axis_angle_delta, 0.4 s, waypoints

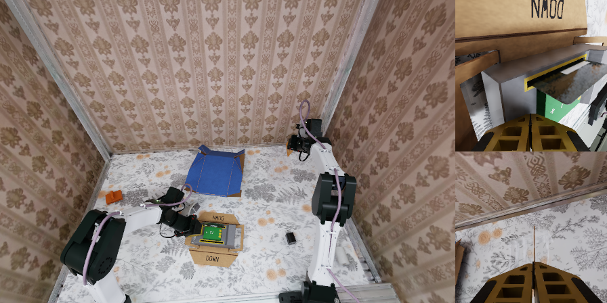R 604 -382 161, 71 13 -69, -12 -95 -30, 1. L 258 64 44, -12 -66 -74, -13 -73 67, 0. Camera -89 -35 896, 67 -4 -74, -7 -100 -1

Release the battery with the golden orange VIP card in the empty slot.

right position: -0.1 0.0 -0.1; rotation: -0.54 -0.84 0.00 0.6; gripper: 0.0
left position: 0.1 0.4 -0.4; rotation: 0.95 -0.10 0.30 1.7
